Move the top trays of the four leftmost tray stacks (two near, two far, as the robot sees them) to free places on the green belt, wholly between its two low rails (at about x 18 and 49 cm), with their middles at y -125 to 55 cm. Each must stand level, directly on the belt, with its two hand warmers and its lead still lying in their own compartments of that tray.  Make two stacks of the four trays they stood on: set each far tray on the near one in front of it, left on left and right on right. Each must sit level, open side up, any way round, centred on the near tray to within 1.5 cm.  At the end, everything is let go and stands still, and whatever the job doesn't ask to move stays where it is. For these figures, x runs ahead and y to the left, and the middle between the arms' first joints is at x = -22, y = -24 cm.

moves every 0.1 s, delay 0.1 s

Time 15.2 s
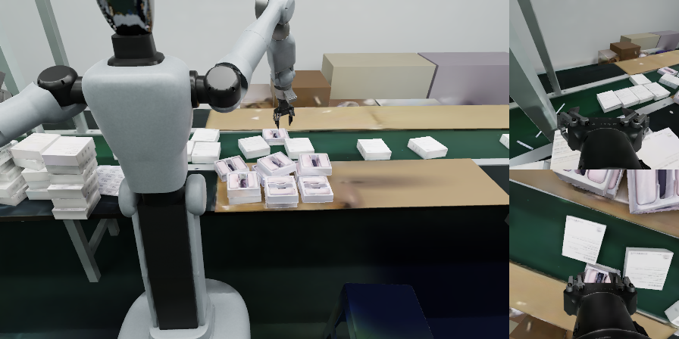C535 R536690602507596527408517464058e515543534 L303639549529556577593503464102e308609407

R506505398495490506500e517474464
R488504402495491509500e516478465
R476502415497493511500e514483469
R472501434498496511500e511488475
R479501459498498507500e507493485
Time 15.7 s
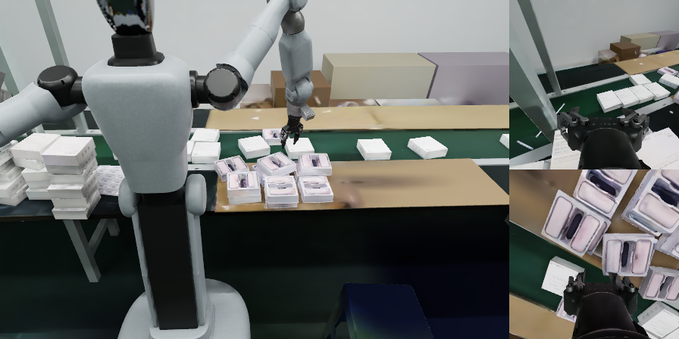C535 R531691559490597523414503449058e522533520 L303639549529556577593503464102e308609407

R490500483499499503500e503497494
R497499496
hold
hold
hold
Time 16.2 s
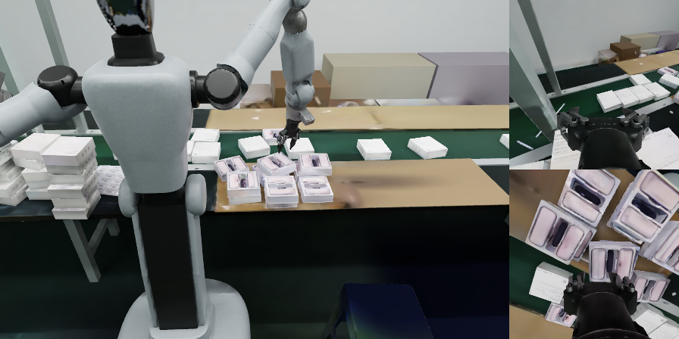C535 R528691555487597522414500449058e524533517 L303639549529556577593503464102e308609407

hold
R500510500
R500518500
R500519500
R500511502
R500509502
R501509503
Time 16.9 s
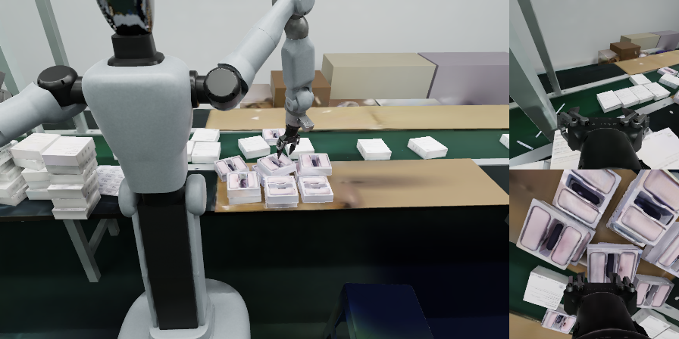C535 R528698554487597521414500449058e526537520 L303639549529556577593503464102e308609407

R501509501
R501508502
R501507502
R501506502
R501505503
